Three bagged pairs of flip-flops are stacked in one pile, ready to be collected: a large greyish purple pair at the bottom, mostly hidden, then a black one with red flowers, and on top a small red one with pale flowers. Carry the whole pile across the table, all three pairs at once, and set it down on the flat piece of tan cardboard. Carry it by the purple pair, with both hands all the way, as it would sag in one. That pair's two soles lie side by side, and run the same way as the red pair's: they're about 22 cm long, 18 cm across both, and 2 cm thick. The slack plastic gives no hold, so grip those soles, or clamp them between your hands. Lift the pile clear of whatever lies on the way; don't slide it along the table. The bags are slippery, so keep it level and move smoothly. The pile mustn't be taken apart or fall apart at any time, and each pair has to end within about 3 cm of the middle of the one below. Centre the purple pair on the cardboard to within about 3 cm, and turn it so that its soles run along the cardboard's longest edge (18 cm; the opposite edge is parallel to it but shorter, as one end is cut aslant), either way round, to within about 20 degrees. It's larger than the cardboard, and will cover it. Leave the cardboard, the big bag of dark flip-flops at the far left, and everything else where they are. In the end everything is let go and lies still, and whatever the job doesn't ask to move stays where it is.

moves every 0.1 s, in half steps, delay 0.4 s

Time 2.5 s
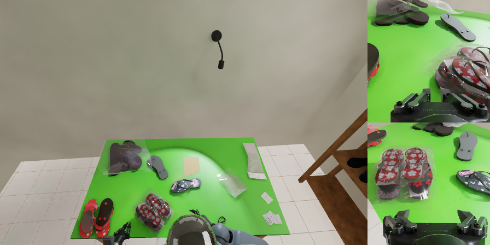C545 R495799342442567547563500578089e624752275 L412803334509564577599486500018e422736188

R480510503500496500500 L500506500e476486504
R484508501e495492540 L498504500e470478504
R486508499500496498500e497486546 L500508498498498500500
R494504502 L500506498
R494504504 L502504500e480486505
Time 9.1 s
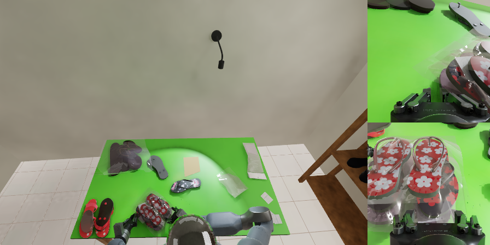C545 R465822355438567542557501582066e601754321 L414823352508565576598480506017e397745210

L508498501
L506498500
L506500500
L506500500
L506500500
L504500500
L504498500
L504498500
L504500500
L504500500
L504500500
L508500501
L510500501
L510500501
L512498499
L512498499
Re497494510 L512498499
R498496498e497492512 L510496499
R498494498 L510494499
R496486498 L510484501
R494478498 L508476501e488484499
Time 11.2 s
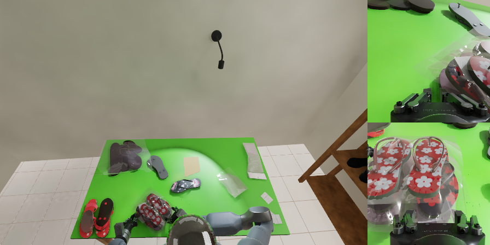C545 R466822355438567542557501582066e601753321 L415823353508564576598481506016e398745210

R492470497 L504470502e486482501
R488462499 L500470504
R484462501e497486516 L496474506
R484462503504498506490e497484518 L492482503
R485468507506498504490 L488494501
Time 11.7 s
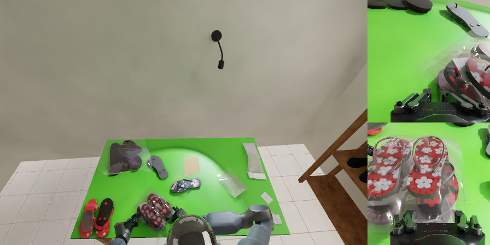C545 R467822355440568541557501582066e601752323 L417821352509565575598479506016e397744210

R486474505504500504490 L488498501e490492503
R484476505 L486500501e490492505
R484476505502500506490 L488500501
R485476507504500506490 L488502501
R485476507504500506490 L488502501
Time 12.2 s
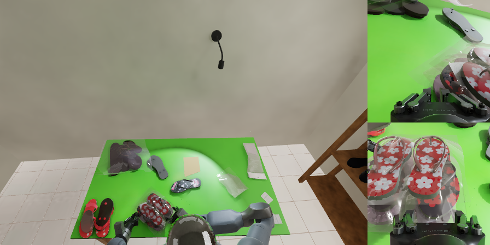C545 R467820354440569541557500582066e601750325 L418816352510564576598479505016e396742209

R485476507504500506490 L488502501
R485478507 L488502501
R485478507 L488502501
R488478505 L488502499
R487478507 L490502499
